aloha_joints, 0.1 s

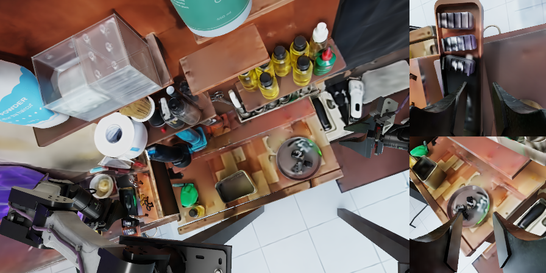R joints -7 197 83 47 -75 -46, 282 -106 176, 22 95 -24, 90 -29 -32, 41. L joints 77 204 143 -56 -27 -115, 24 571 128, -54 -29 -79, -18 96 -23, 33. Camera 147 20 1070, 14 28 -95, 4 -96 -27
[1.352, 3.558, 2.496, -0.980, -0.479, -2.015, 0.38, -0.129, 3.433, 1.445, 0.828, -1.308, -0.807, 0.47]

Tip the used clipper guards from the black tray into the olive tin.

[1.352, 3.544, 2.479, -0.973, -0.484, -2.017, 0.37, -0.129, 3.433, 1.445, 0.828, -1.308, -0.807, 0.46]
